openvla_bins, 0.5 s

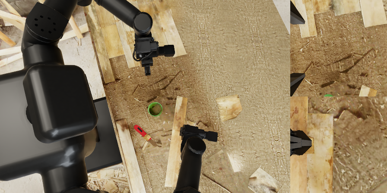R 217 205 1023, 0 20 98, -16 97 -20, 0. L 7 -166 968, 0 20 98, 11 97 -20, 100. Camera 1064, 0 -20 -98

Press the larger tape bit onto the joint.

125 124 110 128 128 128 0 128 128 128 128 128 128 239
